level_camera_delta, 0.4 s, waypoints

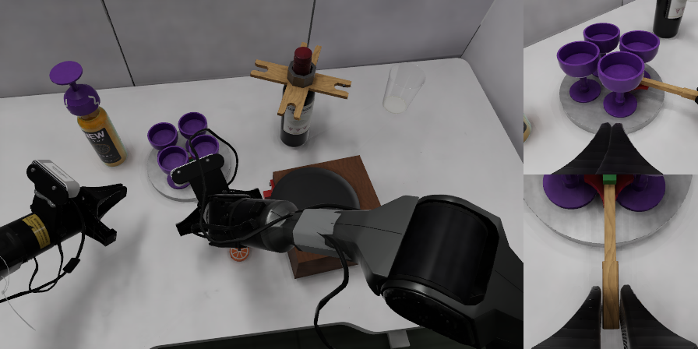R -85 643 315, -23 84 49, 89 -2 45, 11. L -241 580 311, 54 47 70, 79 0 -61, 0. Camera 694, 0 86 51, 100 0 0

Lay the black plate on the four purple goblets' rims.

R543480441497491493489 L575493501478489460517
